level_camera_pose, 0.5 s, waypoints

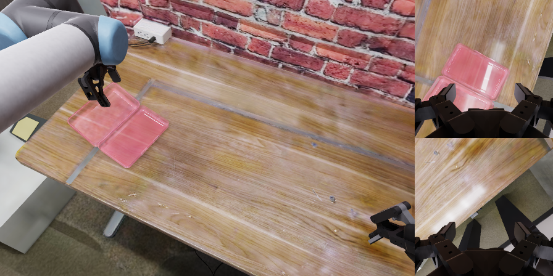R 285 482 96, -3 100 0, 41 1 -91, 85. L -245 562 534, 21 98 -8, -11 -6 -99, 85. Camera 793, 0 82 57, 100 0 0
R571620274497600500541501409085 L439641383521598492489494401085

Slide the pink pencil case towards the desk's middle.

R571621274 L424663428535591478449498414085
